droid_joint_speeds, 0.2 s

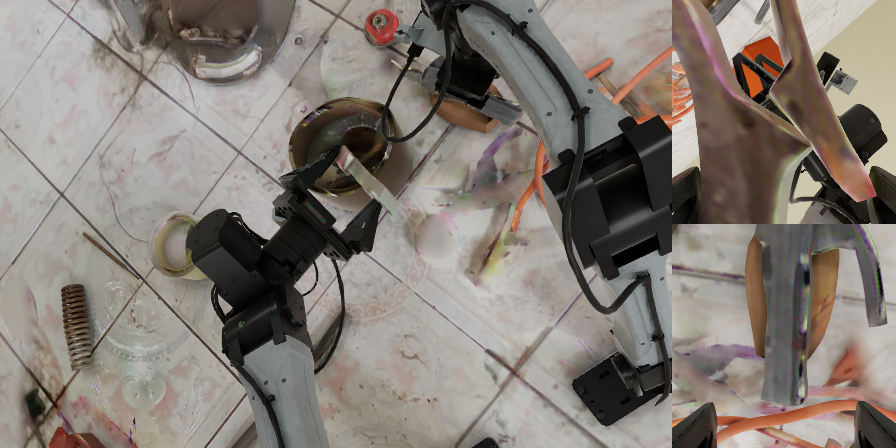R joints -10 122 116 -80 -3 -34, 423 -226 147, 8 4 -100, 42 -91 0, 66. L joints -6 90 67 -15 59 -104, 378 -17 254, 32 -89 -32, 77 5 64, 81. Camera 118 -82 868, 34 17 -92, -53 -77 -34

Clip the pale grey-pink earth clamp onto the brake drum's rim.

[0.00, 0.00, 0.00, 0.00, 0.00, 0.00, 0.33, -0.01, 0.00, 0.02, -0.02, -0.01, -0.01, 0.59]
